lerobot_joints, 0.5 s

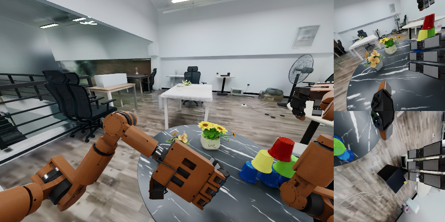R joints 159 -78 -75 -106 -36 76 -16, 548 -651 291, 0 0 -100, 25 97 0, 74, tips -132 -45 138, -176 -128 131, -154 -158 128, -129 -184 115. L joints -147 -98 -54 96 -78 -90 -90, 398 -52 143, 91 13 -40, 20 -97 15, 87, tips -132 50 136, -179 147 126, -154 176 124, -128 201 112. Torso joints 299. Base. Camera 74 0 515, 92 1 -38, 1 -100 -1
{"right_j1.pos": 159.4, "right_j2.pos": -78.1, "right_j3.pos": -75.1, "right_j4.pos": -105.6, "right_j5.pos": -36.4, "right_j6.pos": 75.7, "right_j7.pos": -15.6, "right_grip.pos": 65, "right_thumb_x.pos": -132.0, "right_thumb_y.pos": -44.5, "right_thumb_z.pos": 138.1, "right_index_x.pos": -175.8, "right_index_y.pos": -127.8, "right_index_z.pos": 130.6, "right_middle_x.pos": -153.9, "right_middle_y.pos": -158.3, "right_middle_z.pos": 128.2, "right_ring_x.pos": -129.2, "right_ring_y.pos": -183.9, "right_ring_z.pos": 115.3, "left_j1.pos": -147.4, "left_j2.pos": -97.8, "left_j3.pos": -54.2, "left_j4.pos": 96.3, "left_j5.pos": -78.0, "left_j6.pos": -89.6, "left_j7.pos": -89.5, "left_grip.pos": 72, "left_thumb_x.pos": -131.7, "left_thumb_y.pos": 50.2, "left_thumb_z.pos": 136.2, "left_index_x.pos": -178.8, "left_index_y.pos": 147.4, "left_index_z.pos": 126.0, "left_middle_x.pos": -154.4, "left_middle_y.pos": 176.3, "left_middle_z.pos": 123.5, "left_ring_x.pos": -128.1, "left_ring_y.pos": 201.4, "left_ring_z.pos": 111.6, "t1.pos": 299.1, "forward.pos": 0.0, "left.pos": 0.0, "turn_left.pos": 0.0}

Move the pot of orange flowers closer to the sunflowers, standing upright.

{"right_j1.pos": 159.4, "right_j2.pos": -78.1, "right_j3.pos": -75.1, "right_j4.pos": -105.6, "right_j5.pos": -36.4, "right_j6.pos": 75.7, "right_j7.pos": -15.6, "right_grip.pos": 64, "right_thumb_x.pos": -131.7, "right_thumb_y.pos": -45.4, "right_thumb_z.pos": 137.6, "right_index_x.pos": -175.3, "right_index_y.pos": -127.4, "right_index_z.pos": 130.8, "right_middle_x.pos": -153.4, "right_middle_y.pos": -157.9, "right_middle_z.pos": 128.4, "right_ring_x.pos": -128.8, "right_ring_y.pos": -183.6, "right_ring_z.pos": 115.4, "left_j1.pos": -147.2, "left_j2.pos": -97.6, "left_j3.pos": -54.2, "left_j4.pos": 97.2, "left_j5.pos": -78.3, "left_j6.pos": -89.7, "left_j7.pos": -89.6, "left_grip.pos": 72, "left_thumb_x.pos": -131.8, "left_thumb_y.pos": 51.0, "left_thumb_z.pos": 135.6, "left_index_x.pos": -178.8, "left_index_y.pos": 147.6, "left_index_z.pos": 126.8, "left_middle_x.pos": -154.0, "left_middle_y.pos": 175.9, "left_middle_z.pos": 123.7, "left_ring_x.pos": -127.8, "left_ring_y.pos": 201.1, "left_ring_z.pos": 111.7, "t1.pos": 299.1, "forward.pos": 0.0, "left.pos": 0.0, "turn_left.pos": 0.0}
